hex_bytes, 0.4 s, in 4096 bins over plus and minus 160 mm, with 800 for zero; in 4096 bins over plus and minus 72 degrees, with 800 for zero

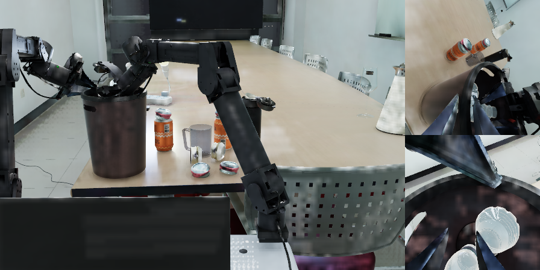R -288 281 1234, -71 66 22, 40 12 91, 37. L -340 245 1292, 80 47 37, 59 -70 -41, 19. Camera 488, 0 29 96, 100 1 0

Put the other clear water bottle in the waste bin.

90C80E5EA7F982A80494E800800800800800800D61
